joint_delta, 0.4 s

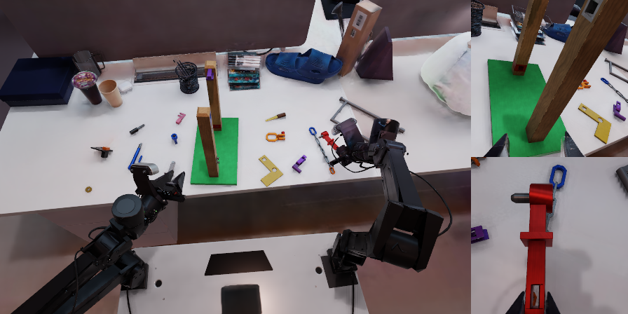R joints -24 71 48 -34 -24 -39, 312 -354 104, 59 17 -79, 37 -93 7, 12. L joints -43 23 18 -6 -13 -25, 222 155 193, 85 -49 -22, -38 -83 40, 36. Camera -145 8 863, 52 -3 -85, -8 -100 -2

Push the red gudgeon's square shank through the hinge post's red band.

R776496587411628542488 L442635560516534429487
